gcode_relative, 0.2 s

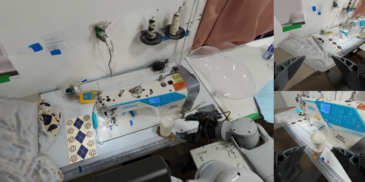R 285 -300 136, 61 55 -57, 67 -74 0, 79. L 260 509 268, 71 -40 -59, -50 -86 -2, 79. Camera -2 9 892, 57 -18 -80, -31 -95 0

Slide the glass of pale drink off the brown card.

T1 G91 G1 X6.0 Y7.2 Z-6.3
